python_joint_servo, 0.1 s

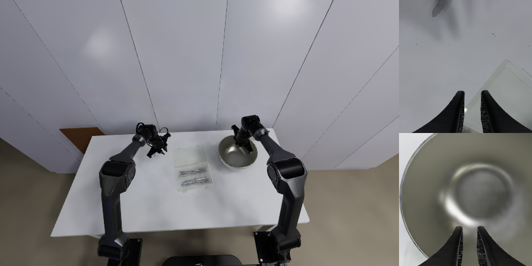R joints 11 114 -97 -1 66 75, 441 -222 144, 18 4 -98, -89 -43 -18, 13. L joints -11 126 -101 -9 61 -57, 457 183 84, 7 -17 -98, 76 -63 17, 14. Camera -85 -7 913, 62 -1 -78, -4 -100 -1
right.servo_j([0.185, 1.985, -1.687, -0.019, 1.149, 1.310])
right.gripper.move(0.013)
left.servo_j([-0.198, 2.204, -1.759, -0.166, 1.060, -1.001])
left.gripper.move(0.014)

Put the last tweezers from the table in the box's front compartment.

right.gripper.move(0.012)
left.servo_j([-0.140, 2.259, -1.864, -0.117, 1.090, -0.780])
left.gripper.move(0.013)
